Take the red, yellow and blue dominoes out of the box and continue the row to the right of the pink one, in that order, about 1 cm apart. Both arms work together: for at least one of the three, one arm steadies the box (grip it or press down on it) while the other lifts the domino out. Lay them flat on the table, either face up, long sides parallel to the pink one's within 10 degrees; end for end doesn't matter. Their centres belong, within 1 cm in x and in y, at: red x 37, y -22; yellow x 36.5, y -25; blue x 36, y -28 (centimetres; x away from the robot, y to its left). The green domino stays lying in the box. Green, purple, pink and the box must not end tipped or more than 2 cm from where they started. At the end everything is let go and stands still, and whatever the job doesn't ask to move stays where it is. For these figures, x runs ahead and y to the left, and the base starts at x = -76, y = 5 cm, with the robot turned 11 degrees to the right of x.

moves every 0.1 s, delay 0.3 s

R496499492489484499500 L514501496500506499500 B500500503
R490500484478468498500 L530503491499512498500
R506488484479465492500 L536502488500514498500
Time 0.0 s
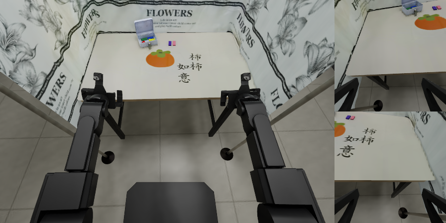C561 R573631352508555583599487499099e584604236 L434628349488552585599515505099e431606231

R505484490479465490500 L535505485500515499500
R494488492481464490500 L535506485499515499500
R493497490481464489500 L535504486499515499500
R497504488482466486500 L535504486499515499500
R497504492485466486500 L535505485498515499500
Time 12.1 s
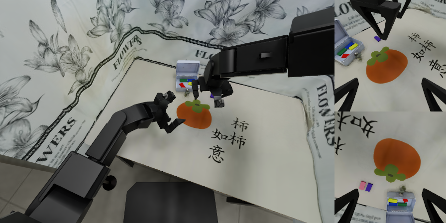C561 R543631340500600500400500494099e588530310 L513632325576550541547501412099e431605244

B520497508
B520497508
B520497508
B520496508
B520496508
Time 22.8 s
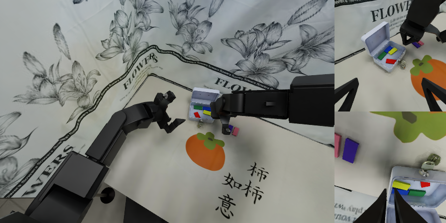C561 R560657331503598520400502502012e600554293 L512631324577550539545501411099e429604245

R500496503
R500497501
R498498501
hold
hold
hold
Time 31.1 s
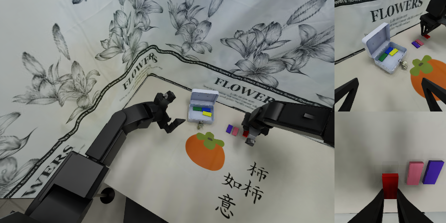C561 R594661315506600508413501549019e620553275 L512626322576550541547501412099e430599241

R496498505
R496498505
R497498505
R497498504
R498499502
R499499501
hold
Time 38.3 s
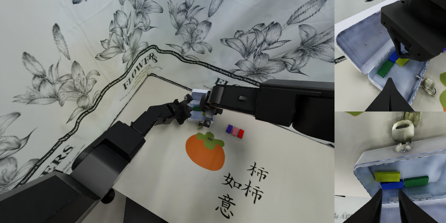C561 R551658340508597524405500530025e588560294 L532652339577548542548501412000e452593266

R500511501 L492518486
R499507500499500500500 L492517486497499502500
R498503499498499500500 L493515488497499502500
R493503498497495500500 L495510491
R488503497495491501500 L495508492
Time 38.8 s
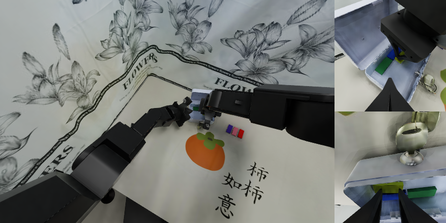C561 R552663341507597524404500529025e585562294 L531655337577548543548502412000e452593266

R484503496494491501500 L495508492
R481503495494491501500 L495508492e494500499
R478504493495491502500 L496508492e495500500
R479504493495492502500 L495508493
R483504492495494501500 L493506498
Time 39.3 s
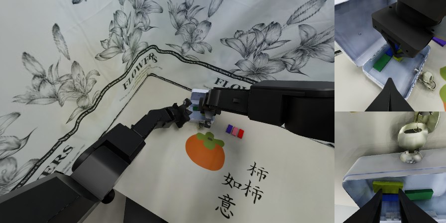C561 R549663341505598517402501519025e582560296 L531656336576548543549501413000e452594265

R485504493496495501500 L493506498
R489501494498497501500 L493506498
R494499496 L493506499
R496493496 L494506499
R496487497 L494506498
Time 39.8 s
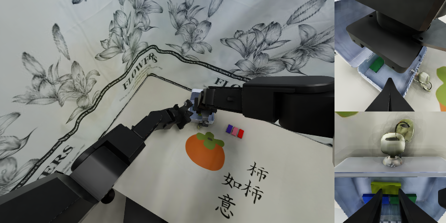C561 R544664340502599513401501511025e578559298 L532656335577548542548501412000e452594265

R496489498 L495506498
R500493501 L495506498
R507495504 L495506498
R507495504 L495506498
R506496504 L495506498
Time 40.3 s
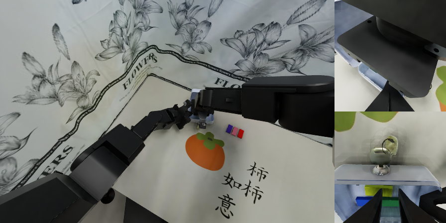C561 R540662337501599511400500508025e578559298 L532656335577548542548501412000e451594265

R506496504 L495506498
R505497503 L495506498
R502498500 L495506498
L495506498
L495506498
L495506498
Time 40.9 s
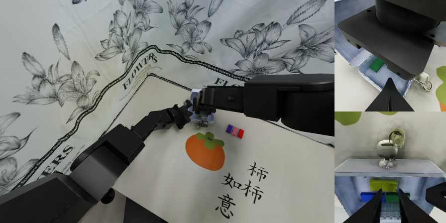C561 R542661339501599511400500509025e579558298 L532656335577548542548501412000e451594265

L495506498
L495506498
R502501501499501500536 L495506498
R504501500499503500536 L496506498
R507501501499505500524 L495506498
R508502501499505501505 L495506498
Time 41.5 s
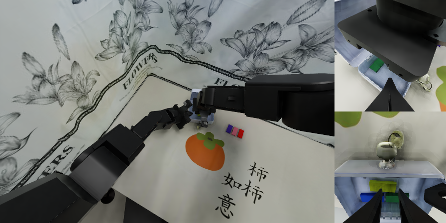C561 R542661338501599510400500509037e579558298 L532656335577548542548501412000e451593265

R510503502500505500500 L495506498
R511504502500506500500 L495506498
R508509502499504500500 L495506498
R506513502 L495506498
R504515500 L495506498
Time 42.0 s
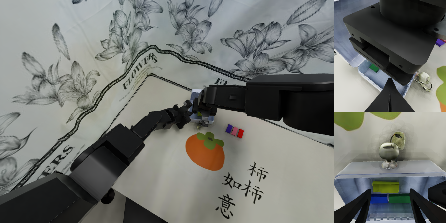C561 R544661338501600509401499514060e580558298 L532656335577548542548501412000e451593265

R500516495 L495506498
R494511495 L495506498
R493508495 L495506498
R492507495 L496506498
R492508494 L496506498
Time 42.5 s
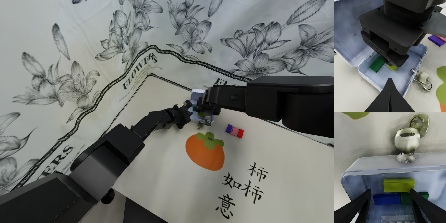C561 R549664340502600509402500518060e580559298 L532656335577548542548501412000e451593265

R493508494 L496506498
R493508494 L496506498
R493508494 L496506498
R494508493 L496506498
R494507493 L496506498
R494507493 L496506498
R494507493 L496506498
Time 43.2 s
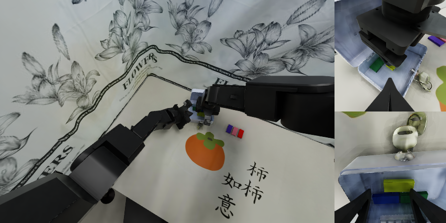C561 R548664341502600509402500518060e579559298 L532656335577548542548501412000e451593265

R494508493 L496506498
R495507493 L496506498
R495507492 L496506498
R495505492 L496506498
R495502492 L496506498
R495497492 L496506498
R495491493 L496506498
R496481496 L496506498
R500471501 L496506498
R501467500 L496506498
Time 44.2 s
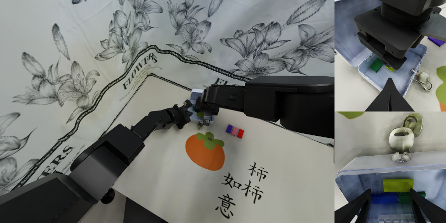C561 R546663339502600509402501517060e580558298 L532656335577548542548501412000e451593265

R494464502 L496506498
R490487502501499502500 L496506498
R493509504501498503500 L496506498
R504517508 L496506498
R505519505 L496506498
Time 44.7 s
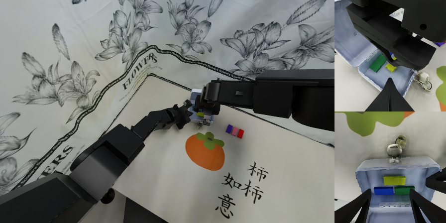C561 R543654336502600508401500516060e584555298 L532656335577548542548501412000e451593265

R499510503 L496506498
R499502503 L496506498
R500498504 L496506498
R501498504 L496506498
R501498504 L496506498
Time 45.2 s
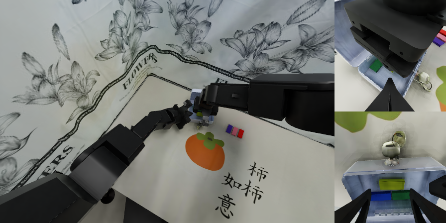C561 R544659338501600509402500517060e581557298 L532656335577548542548501412000e451593265

R501498504 L496506498
R500498504 L496506498
R500499502 L496506498
L496506498
L496506498
L496506498
L496506498
L496506498
R497506500 L496506498
R496511500500501499500 L496506498
R498513501 L496506498
R501516498 L496506498
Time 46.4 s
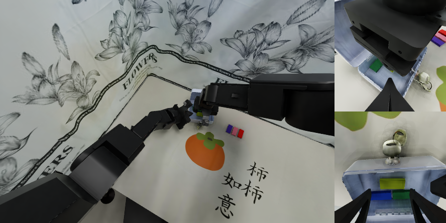C561 R544660338501600509401500517060e580558298 L532656335577548542548501412000e451593265

R505515497 L496506498
R506512497 L496506498
R503508496 L496505498
R501505496 L496506498
R500504496 L496506498
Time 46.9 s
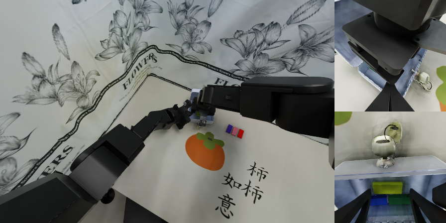C561 R543664340502599510402500518060e576560298 L532656335577548542548501412000e451593265

R500504496 L496506498
R500504496 L496506498
R500503496 L496506498
R499503496 L496506498
R499502497 L496506498
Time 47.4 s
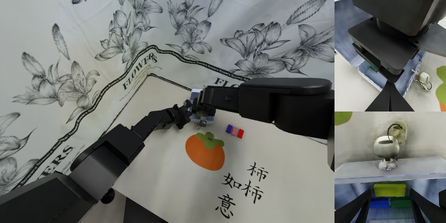C561 R544665340503599510402501518060e576560298 L532656335577548542548501412000e451593265

R499502496 L496506498
R499502497 L496506498
R499502498 L496506498
R500501499 L496506498
R499501498 L496505498
R499501498 L496506498
L496506498
L496506498
L496505498
L496506498
L496506498
L496505498
L496506498
R500502499500500500477 L496506498
R500502499500500500477 L496506498
R501499498499500500487 L496506498
R502499499499500500494 L496506498
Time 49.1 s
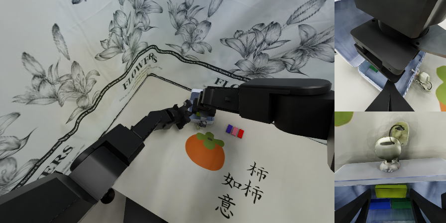C561 R544665340502599510402500518055e576561297 L531656335577548542548501412000e451593265

R503498500499500500494 L496506498
R503498500500500500494 L496506498
R504499501500501500504 L496506498
R503499501 L496506498
R504496502 L496506498
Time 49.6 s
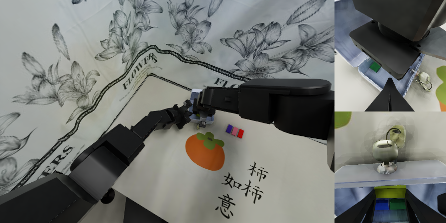C561 R543665339502599510402500518043e576561297 L531656335577548542548501412000e451593265

R503494503 L496506498
R498487503 L496506498
R501481507 L496506498
R504469508 L496506498
R507462507 L496506498
R518460506503515501500 L496506498
R529466500504529501500 L496506498
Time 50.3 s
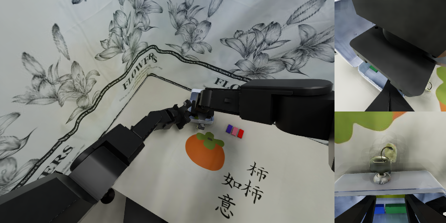C561 R541664334502600507401501517043e578560297 L531656335577548542548501412000e451593265

R540475493504539502500 L496506498
R546485483501544503500 L496506498
R548489481501546503500 L496506498
R548487488503546502500 L496506498
R548488490503548503500e516545436 L496506498
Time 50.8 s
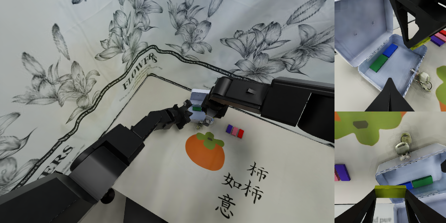C561 R555652330508599507417503556043e594561290 L531656335577548542548501412000e451593265

R551491487503551503500e498550432 L496506498
R556496485502552502500 L496506498
R550501481502555504500e465551439 L496506499
R549507477501556504500e460543449 L496505499
R553511473500556504500e465532457 L496506498
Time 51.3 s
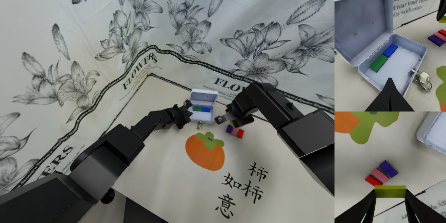C561 R581649319514599502481500598043e603583259 L531656335577548542548501412000e451593265

R540519478500541504500 L496506498
R518523490500520504500 L496506498
R506518501499505500500 L496506498
R505514503e518490507 L496505498
R509505505e518490506 L496506498
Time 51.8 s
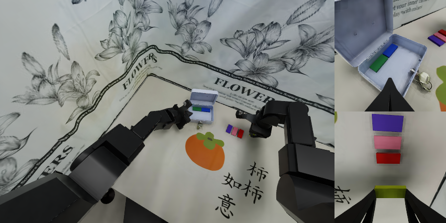C561 R597657309508600496547500588043e594596241 L531656335577548542548501412000e451593265

R515498503 L496505498
R510495507 L496506498
R508495507 L496506498
R508495507 L496506498
R508495507 L496506498
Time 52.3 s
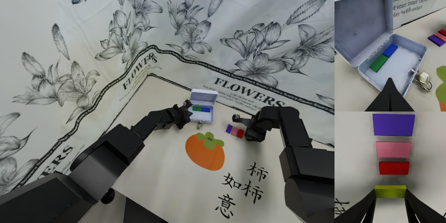C561 R596661308507600495547501588043e597594241 L531656335577548542548501412000e451593265

R507496505 L497505498
R506496506 L496506498
R502497505 L496506498
R502499502 L496506498
L496506498
L496506498
